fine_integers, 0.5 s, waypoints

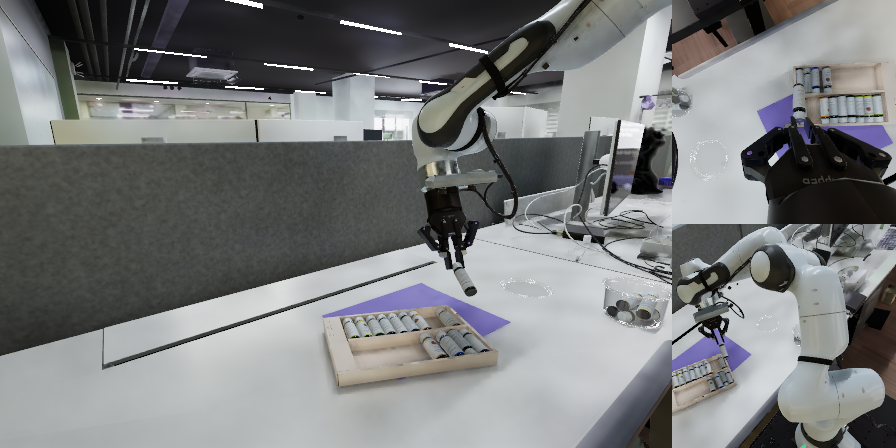R 555 -84 134, -38 15 -91, 48 88 -5, 21. Camera 146 504 383, 80 -55 -23, -57 -82 -3
55529,-8377,13405,-6862,-26309,-726,2055

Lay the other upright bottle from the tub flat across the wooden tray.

58783,-3999,7173,-5665,-25061,-1767,0
